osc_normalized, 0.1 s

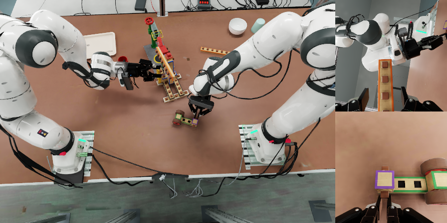R 125 -166 36, -46 19 -87, 38 92 0, 13. L 312 30 221, -20 -98 9, -17 -5 -98, 58. Camera -257 11 1030, 39 -1 -92, -5 -100 -1

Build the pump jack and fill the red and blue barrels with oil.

[0.003, 0.013, 0.053, 0.000, 0.000, 0.000, 1.00, 0.000, 0.000, 0.000, 0.000, 0.000, 0.000, -0.28]
